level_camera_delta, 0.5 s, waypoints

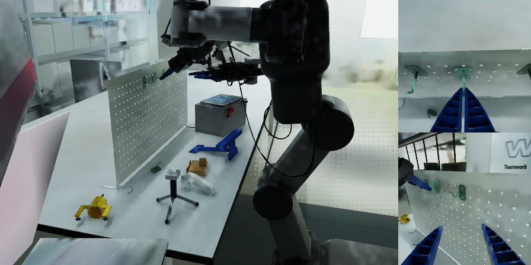R -22 274 1475, -92 -1 -39, -39 0 92, 58. L -139 250 1308, -73 65 23, 29 -1 96, 3. Camera 575, 0 34 94, 100 0 0

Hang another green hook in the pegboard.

R500500500500500500499 L496500500499500500497
